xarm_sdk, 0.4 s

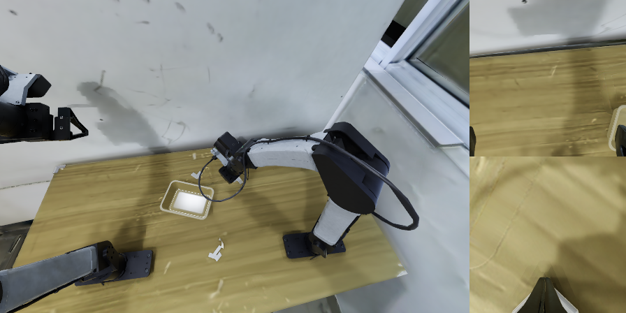R 284 -49 16, 25 20 -95, 65 -76 1, 0. L 268 353 315, 47 -1 -88, 0 -100 1, 98. Camera -24 -11 623, 54 -10 -84, -10 -99 5
right.set_servo_cartesian([284.4, -49.1, 16.2, 179.2, -18.4, 40.7])
right.set_gripper_position(0)
left.set_servo_cartesian([268.2, 352.5, 315.3, 179.4, -28.1, 0.4])
left.set_gripper_position(850)

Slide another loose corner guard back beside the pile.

right.set_servo_cartesian([293.8, -27.0, 16.2, 179.7, -18.6, 40.6])
left.set_servo_cartesian([268.3, 352.5, 315.4, 179.4, -28.1, 0.5])
